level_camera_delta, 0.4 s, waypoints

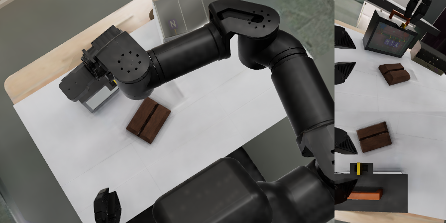R -137 1121 277, 1 100 0, -67 1 74, 47. L -161 1207 -34, -4 45 89, 57 74 -34, 25. Camera 1338, 0 99 16, 100 0 0

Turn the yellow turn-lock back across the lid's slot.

R548486519500497500523 L500500500500500500499
